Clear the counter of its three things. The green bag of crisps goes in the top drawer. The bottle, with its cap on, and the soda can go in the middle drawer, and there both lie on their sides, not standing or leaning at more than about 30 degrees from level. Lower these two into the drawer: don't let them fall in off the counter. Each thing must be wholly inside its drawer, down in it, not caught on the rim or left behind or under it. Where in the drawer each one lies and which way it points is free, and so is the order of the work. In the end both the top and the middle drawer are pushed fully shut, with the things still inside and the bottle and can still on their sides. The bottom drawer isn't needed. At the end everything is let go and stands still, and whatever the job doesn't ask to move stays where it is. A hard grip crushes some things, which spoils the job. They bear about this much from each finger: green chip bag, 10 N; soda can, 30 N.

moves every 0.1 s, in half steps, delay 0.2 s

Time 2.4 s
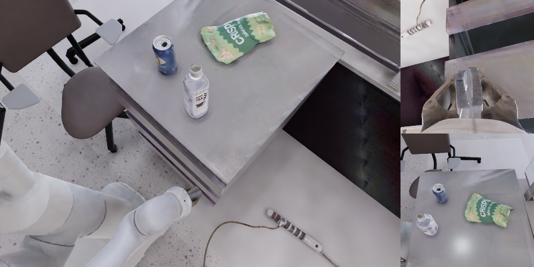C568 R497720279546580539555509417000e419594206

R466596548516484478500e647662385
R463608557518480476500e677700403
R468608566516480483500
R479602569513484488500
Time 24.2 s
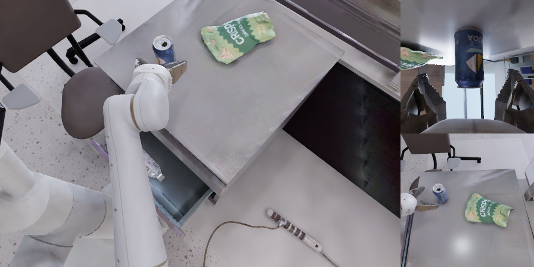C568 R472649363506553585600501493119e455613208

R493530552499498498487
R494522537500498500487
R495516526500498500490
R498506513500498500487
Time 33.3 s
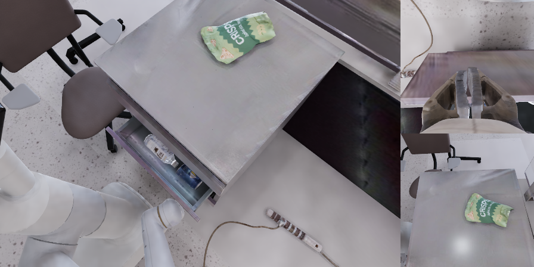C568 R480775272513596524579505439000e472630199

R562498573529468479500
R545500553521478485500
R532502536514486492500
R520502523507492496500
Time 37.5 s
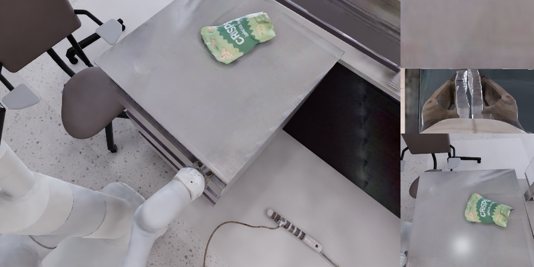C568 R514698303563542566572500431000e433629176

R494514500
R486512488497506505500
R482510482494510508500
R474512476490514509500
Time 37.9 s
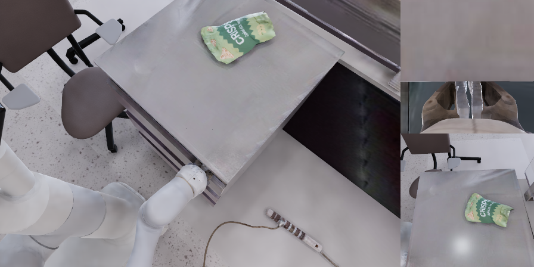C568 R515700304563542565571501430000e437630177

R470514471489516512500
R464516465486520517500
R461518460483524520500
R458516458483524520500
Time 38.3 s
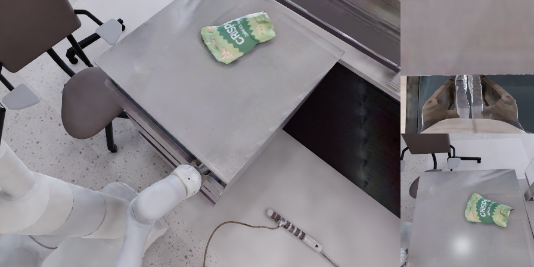C568 R511700299567552554561502421000e431621182

R458516458483524520500
R460514456483518520500e430434552
R458512456484512522500e421440551
R457510446484510524500
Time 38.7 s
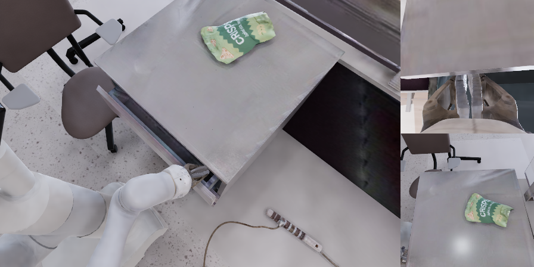C568 R502703292565567537548502412000e419609191

R456510444485506525500
R454510437484504530500
R451508433483504532500
R446508424480506537500
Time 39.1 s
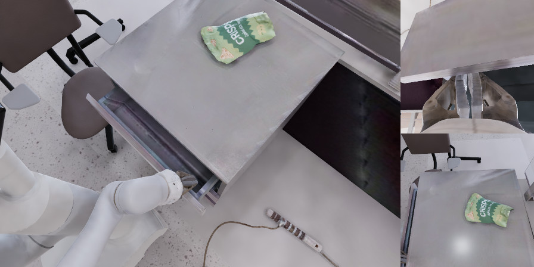C568 R493705283552581528546500411000e406601198

R436512421477504542500
R440514426481502539500e496502493
R446514433483502534500e506502492
R457510446483502528500
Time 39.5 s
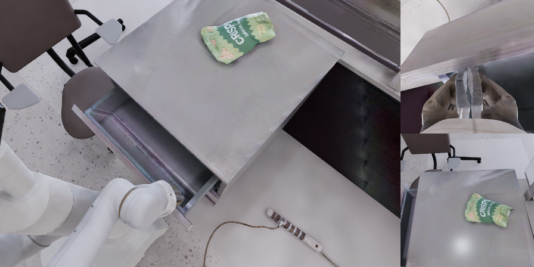C568 R479707268524596513546500411000e400601198

R465508460489500524500
R477504478493498517500
R485504484495500510500
R493504492
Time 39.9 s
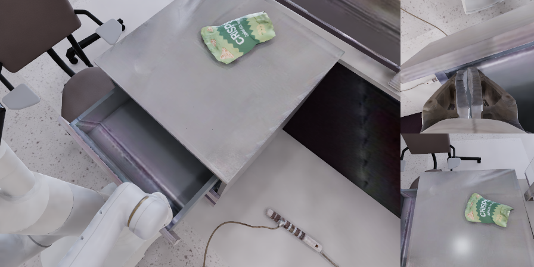C568 R472708259508600504545500411000e401601196

R496502495
hold
hold
hold
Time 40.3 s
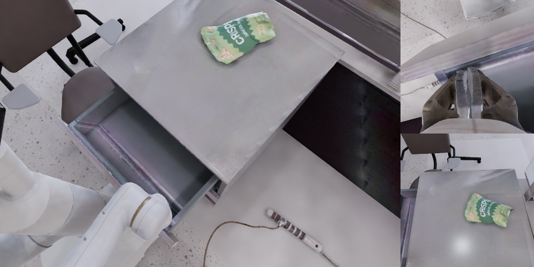C568 R471708258505600502545500411000e403602196

hold
R501488510501494502500
R504472522501488502500
R512446547500476500500
R515426564500466500500
R522406581505464496500
R527398590509466495500
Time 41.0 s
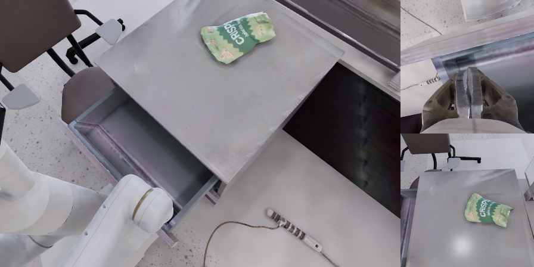C568 R472698264502600502559500419000e407601197

R532394591515476493500
R534394592520484492500
R538396591526492490500e513486521
R538396591528496489500e511484522
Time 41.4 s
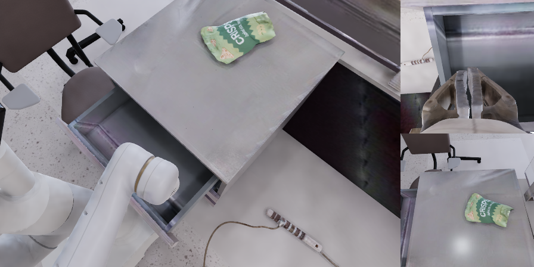C568 R478677281505599512572505431000e414600199

R549406592525500486500
R555416600524498489500
R564436608520494490500
R570452615517492488500
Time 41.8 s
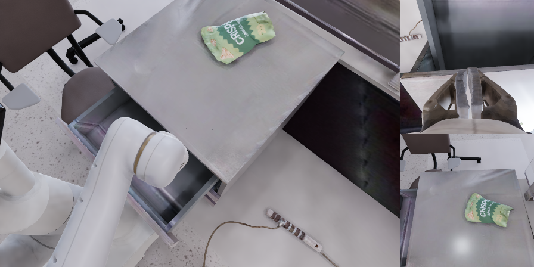C568 R487658299512595529573512433000e423600203

R575474617512492490500
R578488619508492491500
R578498621506490492500
R578500619506490492500e613520583
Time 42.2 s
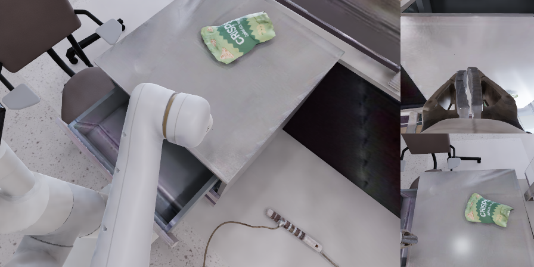C568 R504652320518591537576511436000e445603211

R578504619506490492500e600520589
R580500620505490490500
R578502621506492492500
R579504618504492493500
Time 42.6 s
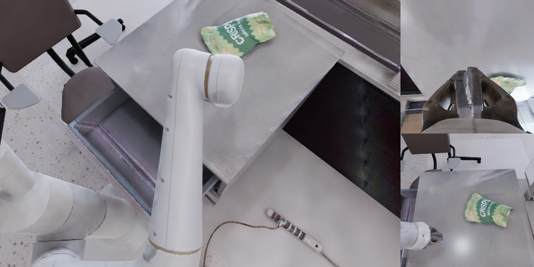C568 R522652342522588541580507440000e467608228

R579504618504492493500
R578504621507492494500e557528612
R578506619506492492500e547526615
R578502619505492490500
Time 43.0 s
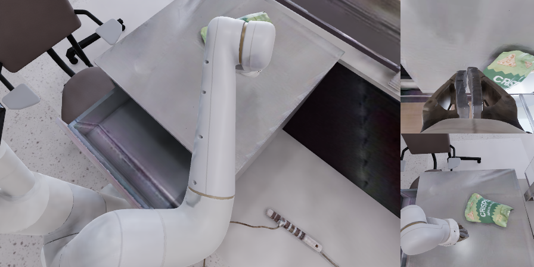C568 R539652363525586545583505444000e482615248

R569504611504492493500
R564506600503494495500
R546506576503496495500
R529506556
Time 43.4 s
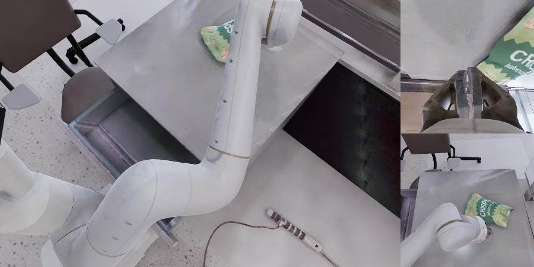C568 R554652381528583548585501448000e488620267

R515502529
R505500515
R502498506e498492499
R501498504e497492497
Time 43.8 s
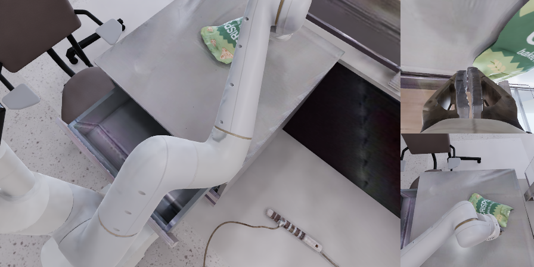C568 R559653390528583549586500449000e491625279

R499496504
R498496507
hold
hold
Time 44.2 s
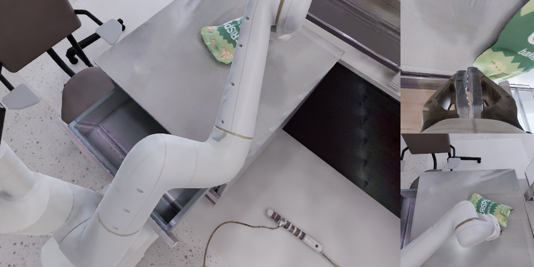C568 R559653390529583549586500449000e490624279

hold
hold
hold
hold
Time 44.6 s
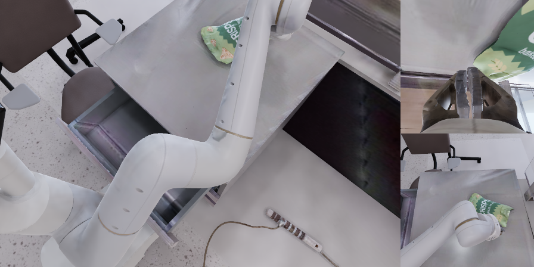C568 R560653390529582549586500449000e490624279

R498520501
R498540501
R503566497
R505584496
R494564521
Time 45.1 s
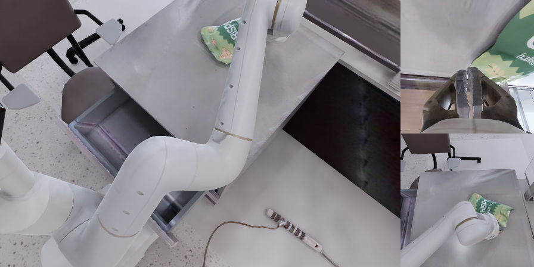C568 R558657391529582550586500450000e491625278

R484534543
R470512566
R467506571
R461504564
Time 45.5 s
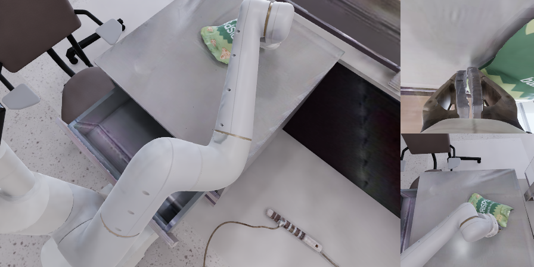C568 R555667399529582549586500449000e492627280

R455504559
R449504553
R445502548
R461480529e483482520
